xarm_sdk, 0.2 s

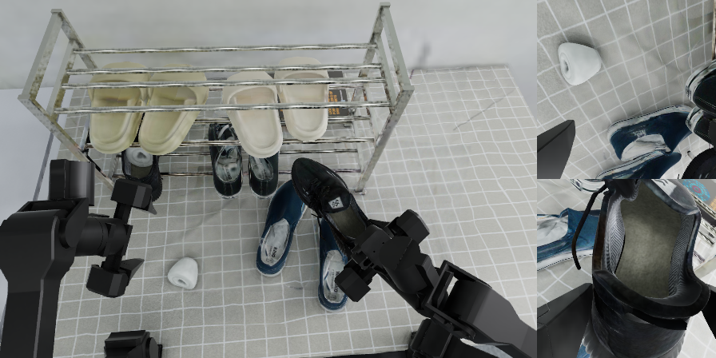R 199 -150 194, 73 31 -61, 58 -75 32, 60. L 200 256 236, 30 -27 -92, 89 -26 37, 85. Camera -20 37 864, 47 -2 -88, -4 -100 0
right.set_servo_cartesian([198.8, -149.8, 194.1, 152.8, -46.5, 58.2])
right.set_gripper_position(596)
left.set_servo_cartesian([200.3, 255.6, 236.4, 158.3, 9.2, 69.9])
left.set_gripper_position(840)

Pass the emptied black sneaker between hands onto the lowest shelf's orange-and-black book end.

right.set_servo_cartesian([209.6, -156.2, 189.9, 152.2, -46.9, 56.1])
right.set_gripper_position(203)
left.set_servo_cartesian([200.3, 255.6, 236.5, 158.2, 9.1, 70.0])
left.set_gripper_position(850)
